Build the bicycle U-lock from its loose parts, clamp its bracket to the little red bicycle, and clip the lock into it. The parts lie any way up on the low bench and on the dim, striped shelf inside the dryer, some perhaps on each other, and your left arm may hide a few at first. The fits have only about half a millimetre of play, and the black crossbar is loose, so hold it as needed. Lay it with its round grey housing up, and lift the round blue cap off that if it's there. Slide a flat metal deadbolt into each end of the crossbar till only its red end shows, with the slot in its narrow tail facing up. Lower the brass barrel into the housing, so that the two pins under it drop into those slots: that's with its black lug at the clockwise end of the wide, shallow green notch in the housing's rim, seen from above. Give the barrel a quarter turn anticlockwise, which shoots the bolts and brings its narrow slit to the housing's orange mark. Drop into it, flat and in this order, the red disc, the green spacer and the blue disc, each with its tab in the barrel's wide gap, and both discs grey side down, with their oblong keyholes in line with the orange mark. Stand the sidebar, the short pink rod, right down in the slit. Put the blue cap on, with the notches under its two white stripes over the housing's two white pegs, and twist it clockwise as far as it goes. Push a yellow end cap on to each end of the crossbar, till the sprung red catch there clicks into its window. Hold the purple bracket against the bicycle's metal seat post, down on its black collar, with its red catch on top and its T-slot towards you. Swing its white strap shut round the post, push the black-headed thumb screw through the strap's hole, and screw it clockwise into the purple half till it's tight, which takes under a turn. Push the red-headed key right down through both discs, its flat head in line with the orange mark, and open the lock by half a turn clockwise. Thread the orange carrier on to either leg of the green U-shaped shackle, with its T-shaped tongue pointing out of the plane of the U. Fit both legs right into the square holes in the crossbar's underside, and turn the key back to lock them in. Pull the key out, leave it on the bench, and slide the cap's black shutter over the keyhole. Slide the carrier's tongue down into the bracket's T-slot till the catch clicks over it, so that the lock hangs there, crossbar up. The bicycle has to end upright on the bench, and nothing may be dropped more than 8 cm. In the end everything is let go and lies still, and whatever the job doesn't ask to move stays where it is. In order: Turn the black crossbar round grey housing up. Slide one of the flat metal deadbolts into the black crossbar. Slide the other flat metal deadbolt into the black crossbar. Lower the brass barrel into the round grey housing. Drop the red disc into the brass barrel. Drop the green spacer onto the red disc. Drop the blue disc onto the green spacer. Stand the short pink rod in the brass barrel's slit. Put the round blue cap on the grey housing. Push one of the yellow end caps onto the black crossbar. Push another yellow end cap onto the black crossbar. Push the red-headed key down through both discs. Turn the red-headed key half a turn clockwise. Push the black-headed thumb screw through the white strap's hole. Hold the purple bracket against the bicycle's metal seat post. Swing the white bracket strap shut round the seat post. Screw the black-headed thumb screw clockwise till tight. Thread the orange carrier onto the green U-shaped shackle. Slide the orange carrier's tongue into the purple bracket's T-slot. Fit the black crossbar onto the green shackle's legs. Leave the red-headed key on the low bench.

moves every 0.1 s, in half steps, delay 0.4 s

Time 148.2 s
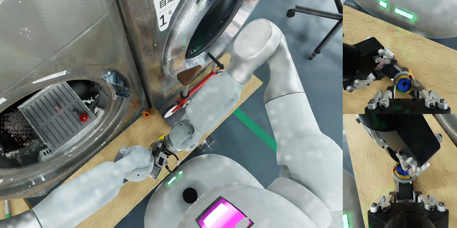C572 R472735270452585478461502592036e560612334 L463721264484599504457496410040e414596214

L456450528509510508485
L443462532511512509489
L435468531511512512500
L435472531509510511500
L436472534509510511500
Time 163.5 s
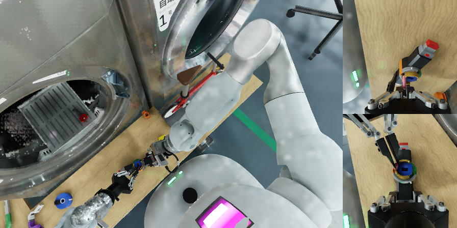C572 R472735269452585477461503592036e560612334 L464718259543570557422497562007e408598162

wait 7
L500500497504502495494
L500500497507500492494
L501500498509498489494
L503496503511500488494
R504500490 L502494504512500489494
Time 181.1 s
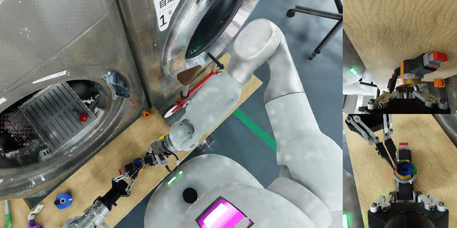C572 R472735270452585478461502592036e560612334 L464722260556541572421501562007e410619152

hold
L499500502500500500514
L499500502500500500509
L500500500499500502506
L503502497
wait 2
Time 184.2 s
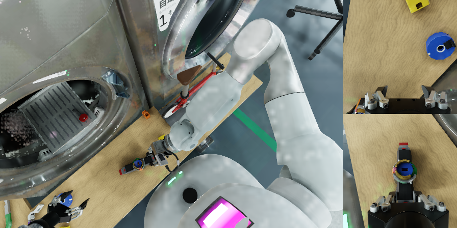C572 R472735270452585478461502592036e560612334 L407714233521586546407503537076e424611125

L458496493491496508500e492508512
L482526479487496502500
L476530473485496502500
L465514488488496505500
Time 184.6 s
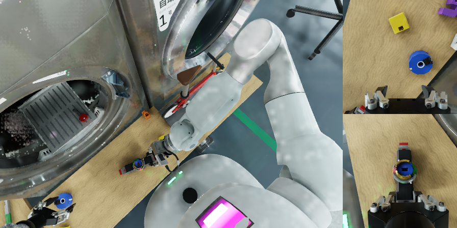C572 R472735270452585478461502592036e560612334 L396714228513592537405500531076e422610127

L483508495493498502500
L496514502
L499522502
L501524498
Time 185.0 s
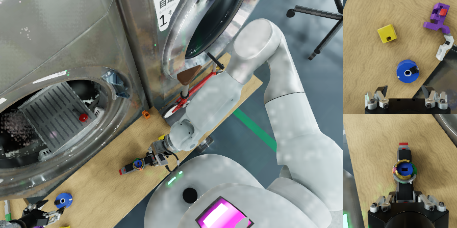C572 R472735270452585478461502592036e560612334 L385714226506596529404497527076e420611130

L503522500497500500500
L502520501
L503518500
L501518498
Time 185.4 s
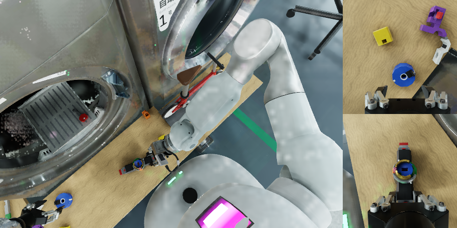C572 R472735270452585478461502592036e560612334 L384716226505596528404497527076e418611132

L500516500
L503512500
L503506500
L503504500
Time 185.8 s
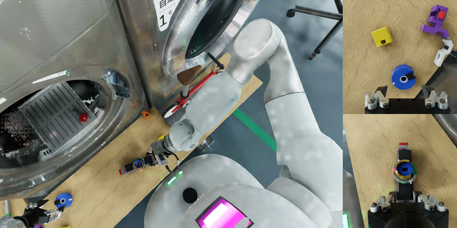C572 R472735270452585478461502592036e560612334 L383720226505596527404497527076e418611134

hold
hold
hold
hold
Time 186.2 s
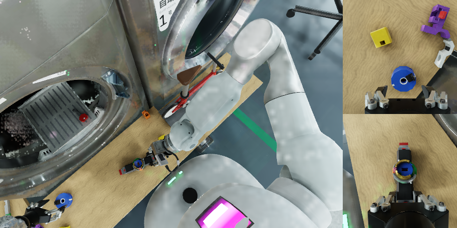C572 R472735270452585478461502592036e560612334 L383721226505596527404497527076e417612135

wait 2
L502518501
L500532503
L504536498497502500500
L504526498
L504520501
L502518501
L503518500
L503516500
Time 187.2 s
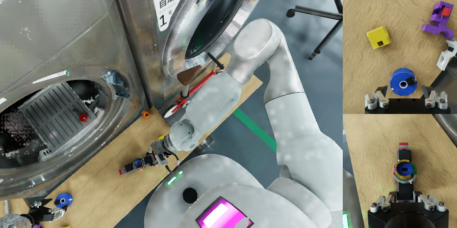C572 R472735270452585478461502592036e560612334 L383726226504596526404497527076e416612137

L502516501
L502516501
L503512500
L501506498500502500470
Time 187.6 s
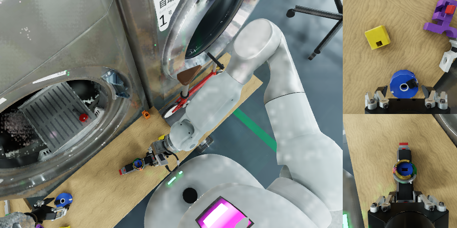C572 R472735270452585478461502592036e560612334 L384730227504596526404497527076e415613138

L500502500500500500470
L500500500500500500479
L501500498500500500485
L501500498500500500485
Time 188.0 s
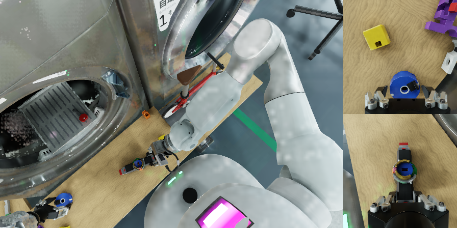C572 R472735270452585478461502592036e560612334 L384732227505596526404497528072e415613140

L501500498500500500485
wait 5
L500476500
L499450502
L502434513502498501490
L510432519503494503490
L534452528504490501490
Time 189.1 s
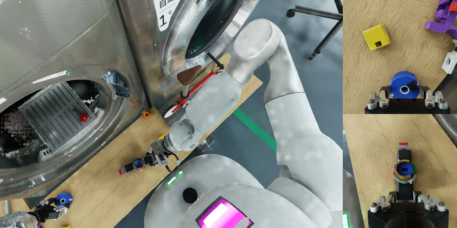C572 R472735270452585478461502592036e560612334 L384732227505596526404497528062e415613140

L549470532504488501490
L560484532503488500490
L563488531503488500490
L564492530500488500490
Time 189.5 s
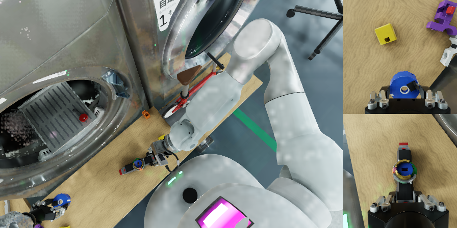C572 R472735270452585478461502592036e560612334 L387722228504597525403497525062e417612135

L564492530500488500490e482436535
L546464551505488507490e481432542
L532444573509492511490
L542460558505492507490
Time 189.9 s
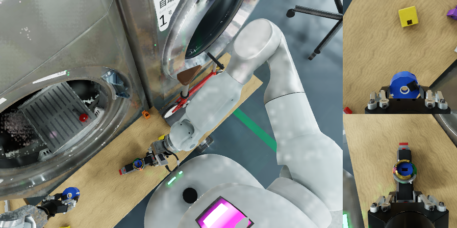C572 R472735270452585478461502592036e560612334 L400720232502596526401498514062e417611134

L558482540502490501490
L563490534502492501490
L566492531502492501490e484472552
L568496528500490500490e481464564
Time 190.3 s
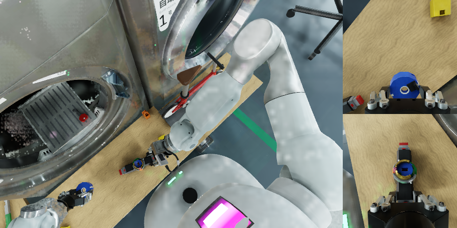C572 R472735270452585478461502592036e560612334 L411718239498596527400497503062e414602141

L562488533500492503490
L562486536500492503490
L569492531500490500490e487472582
L569496531500490500490e489472589
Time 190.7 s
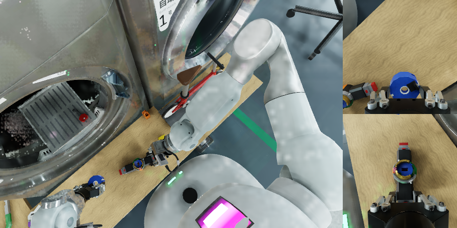C572 R472735270452585478461502592036e560612334 L424717245495596528400497492062e412598149

L564494530497492503490
L566494531499494502490
L570496530500494500490
L568496528500490500490
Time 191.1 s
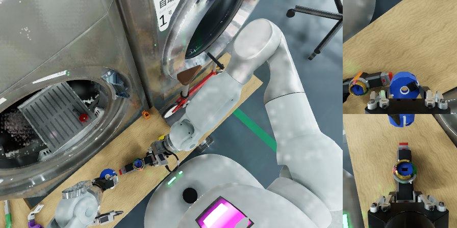C572 R472735270452585478461502592036e560612334 L436715251492596528402497481062e409594162

L568496528499490502490
L546500517
L542502516500500500490e503512548
L539500519500494500490e503516548
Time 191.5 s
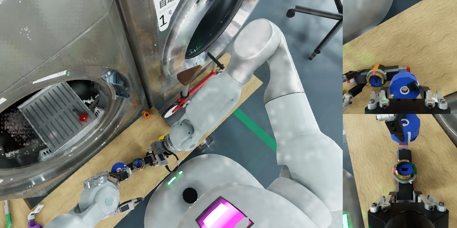C572 R472735270452585478461502592036e560612334 L446713256489596527404496474062e408592175

L544500517500496500490
L530502511
L519512506498500499490
L510516504
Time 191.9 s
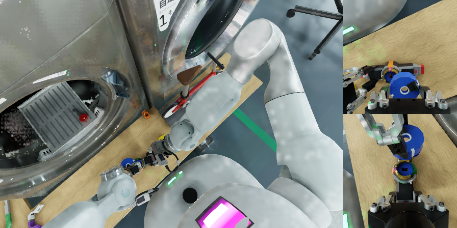C572 R472735270452585478461502592036e560612334 L455712261486595526406496467062e408593188

L506518505
L506516505502498501490
L505516504
L506516500
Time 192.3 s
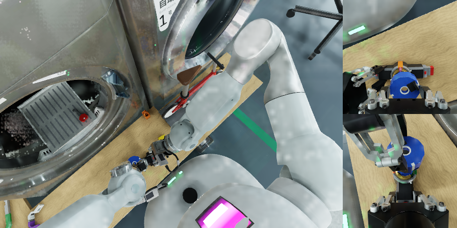C572 R472735270452585478461502592036e560612334 L461713263486596526407496465062e409595196

L504516501
L503512503
L500506503
hold
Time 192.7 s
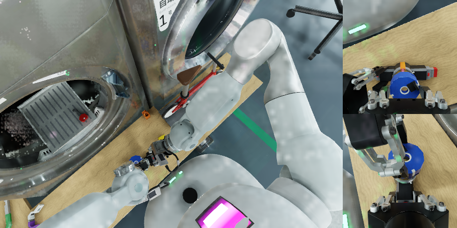C572 R472735270452585478461502592036e560612334 L462716264486595526407496464062e409598198

hold
hold
L499508502
L500516500
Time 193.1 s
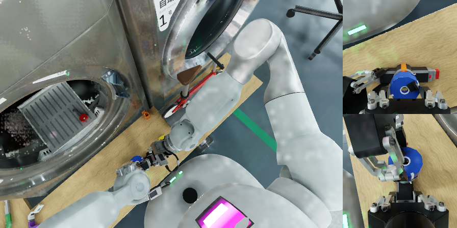C572 R472735270452585478461502592036e560612334 L463718264486595526407496464062e409599200

L501518498
L501516498
L501514498
L501514498
L501516498
L501516498
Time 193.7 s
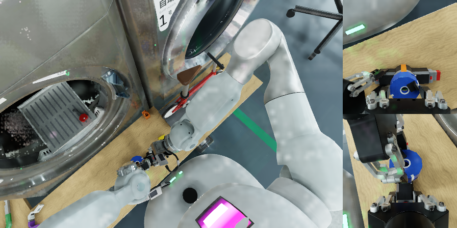C572 R472735270452585478461502592036e560612334 L463721264485595526407496464062e409600201

L500512500
L500506500
hold
hold
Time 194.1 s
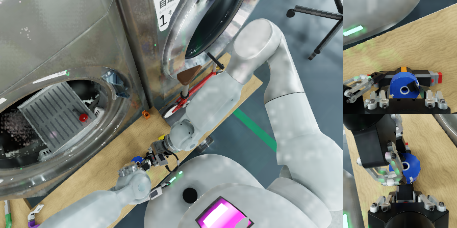C572 R472735270452585478461502592036e560612334 L463723263486595526407496464062e409602201

hold
L499502502501514498490
L499502502501528498490
L500500500501530498490
L500500500500530500490
L500500500500530500490
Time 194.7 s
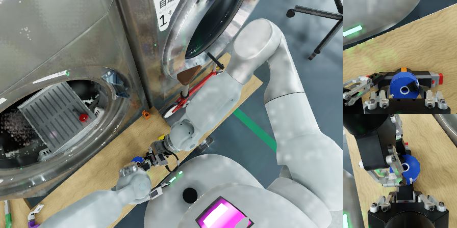C572 R472735270452585478461502592036e560612334 L463725264486595527406496466062e409602202

L500498500500532500490
L500498500500532497490
L500498500500530497490
L500498500500530500490
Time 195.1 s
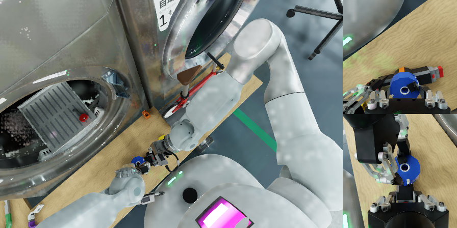C572 R472735270452585478461502592036e560612334 L463725264492595530401496488062e409599199

L500498500500530500490
L500498500500516500490e499494492
hold
hold
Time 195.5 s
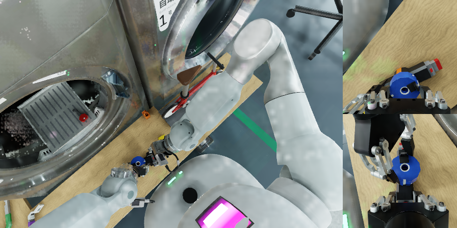C572 R472735270452585478461502592036e560612334 L463725264500595531401496512062e409595196

hold
hold
R500500500500500500514 L500500497500502500514
R500500500500500500514 L500500497498502499514
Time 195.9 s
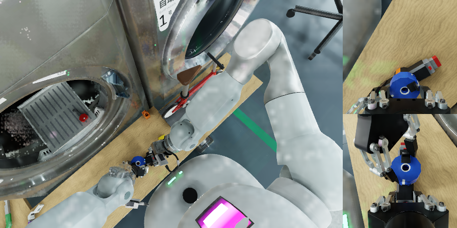C572 R472735270452585478461502592036e560612334 L462725264503595531402496522062e409594195

R500502500500500500511 L500500500498498499511
L496498505
L498498506
L499498504
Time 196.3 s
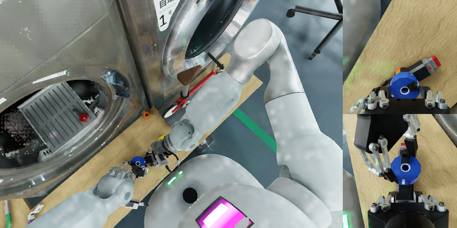C572 R472735270452585478461502592038e560612334 L462725264503595531403496523063e409594195

hold
R512478505 L500472494
R523454510 L498446485
R531448516 L480446474500498500477
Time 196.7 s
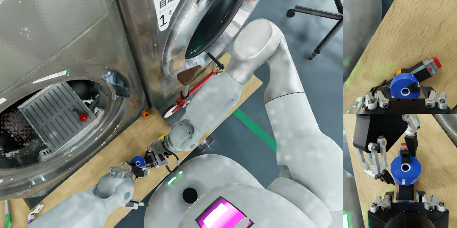C572 R472735270452585478461502592049e560612334 L462725263503595530403496522074e409594195

R534456519498498499500 L462458467499496502477
R535474536 L449476458496494502483e506458439
R536490550500496500500 L445486457497492500495e509458444
R539500556500496500500 L438488461496492502500
